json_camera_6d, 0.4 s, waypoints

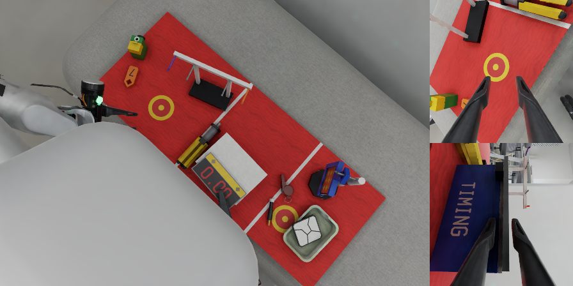R 10 116 711, -20 -97 16, 0 -16 -99, 19. L -176 -43 694, 69 -7 72, -18 95 26, 28. Camera 795, 0 -15 -99
{"right": {"position": [0.010, 0.116, 0.711], "rotation": [-0.981, 0.193, -0.029, -0.002, -0.163, -0.987], "gripper": 0.019}, "left": {"position": [-0.176, -0.043, 0.694], "rotation": [0.701, 0.308, -0.643, -0.178, 0.949, 0.261], "gripper": 0.028}}

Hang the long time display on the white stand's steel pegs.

{"right": {"position": [0.010, 0.113, 0.710], "rotation": [-0.981, 0.191, -0.028, -0.002, -0.157, -0.988], "gripper": 0.000}, "left": {"position": [-0.176, -0.043, 0.694], "rotation": [0.702, 0.309, -0.642, -0.179, 0.949, 0.261], "gripper": 0.028}}
